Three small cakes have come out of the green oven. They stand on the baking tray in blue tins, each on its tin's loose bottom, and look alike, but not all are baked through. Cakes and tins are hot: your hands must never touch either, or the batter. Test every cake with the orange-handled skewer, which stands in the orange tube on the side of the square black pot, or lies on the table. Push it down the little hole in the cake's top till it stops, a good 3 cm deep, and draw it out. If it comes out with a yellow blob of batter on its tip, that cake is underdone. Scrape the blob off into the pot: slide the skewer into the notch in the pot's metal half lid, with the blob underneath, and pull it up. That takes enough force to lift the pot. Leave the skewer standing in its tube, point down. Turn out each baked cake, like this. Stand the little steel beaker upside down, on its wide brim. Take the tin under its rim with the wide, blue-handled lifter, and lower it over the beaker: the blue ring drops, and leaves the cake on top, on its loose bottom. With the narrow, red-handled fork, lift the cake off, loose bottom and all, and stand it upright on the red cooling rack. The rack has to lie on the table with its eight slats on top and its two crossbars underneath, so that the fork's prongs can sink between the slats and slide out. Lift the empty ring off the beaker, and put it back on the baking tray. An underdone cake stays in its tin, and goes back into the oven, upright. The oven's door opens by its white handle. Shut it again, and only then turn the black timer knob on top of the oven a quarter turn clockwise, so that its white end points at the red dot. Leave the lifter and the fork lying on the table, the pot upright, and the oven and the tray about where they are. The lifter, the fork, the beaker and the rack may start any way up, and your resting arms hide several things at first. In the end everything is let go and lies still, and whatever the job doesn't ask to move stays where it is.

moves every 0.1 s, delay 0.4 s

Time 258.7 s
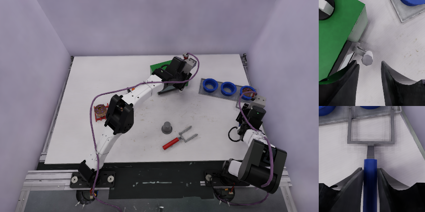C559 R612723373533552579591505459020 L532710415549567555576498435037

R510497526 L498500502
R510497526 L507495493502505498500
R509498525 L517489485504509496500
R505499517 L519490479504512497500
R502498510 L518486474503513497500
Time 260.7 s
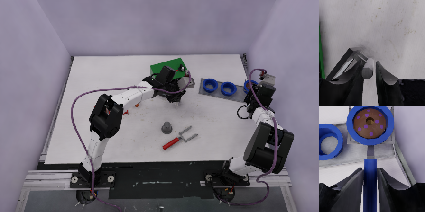C559 R620709390533551579591505459020 L527713392571567520525501403020

R498490501 L466496450494531499500
R498490501 L466496455494531498500
R499490501502500498490 L466495460494531498500
R499490501502500498490 L468494463493528498500
R499490501502500498490 L470493467493525498500
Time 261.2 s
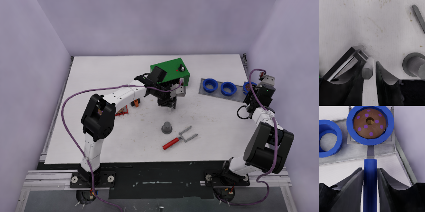C559 R619710389533553578591505459020 L516713383572569498496502400020

R499489501502499498490 L476495469492522497500
R499489501503499498490 L479498470491520497500
R499489501503500498490 L480498472490519498500
R499489502503500498490 L479498472490518498500
R499489501503500498490 L487498476490512498500
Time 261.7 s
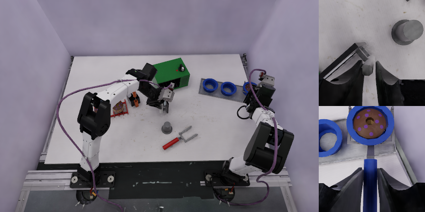C559 R619710389533553578591505459020 L504712380568571480468504405020

R499489501503500498490 L493498480490506498500
R500489501503500498490 L499497484489502498509
R500489501503500498490 L501497487489502498509
R500489501503500498490 L502496492489501498506
R500489501503500498490 L503495496491501498500
